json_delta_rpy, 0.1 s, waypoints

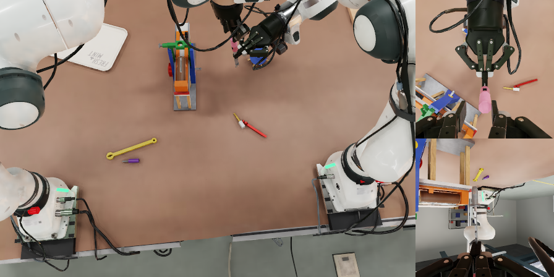R 360 -163 256, -50 85 -18, -86 -51 -2, 3. L 352 -137 371, 8 -14 -99, -86 -51 0, 38. Camera -210 -24 1088, 33 -2 -94, -9 -100 -1

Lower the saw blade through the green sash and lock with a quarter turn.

{"right": {"position": {"x": 7.8, "y": 2.1, "z": -6.5}, "rotation": {"roll": -0.9, "pitch": 0.6, "yaw": 0.2}, "grip": 0.00}, "left": {"position": {"x": -1.0, "y": -0.1, "z": -0.6}, "rotation": {"roll": -0.2, "pitch": -0.1, "yaw": -0.1}, "grip": 0.42}}
